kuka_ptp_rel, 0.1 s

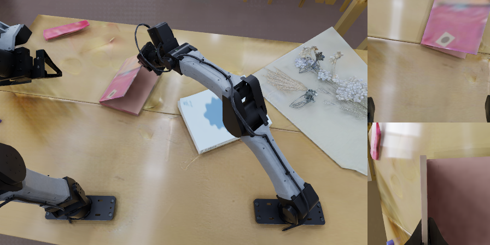R joints 40 153 140 -25 -13 72, 503 169 103, 43 67 -60, -20 -57 -79, 3. L joints 26 86 98 -86 23 20, 292 378 274, 39 -25 -89, -1 -96 27, 97. Camera -77 -1 732, 46 1 -89, 2 -100 0

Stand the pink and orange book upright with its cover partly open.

R: PTP_REL {A1 -0.07, A2 0.02, A3 0.08, A4 -0.09, A5 -0.01, A6 -0.04}
R: GRIP(0.0)
L: GRIP(98.2)
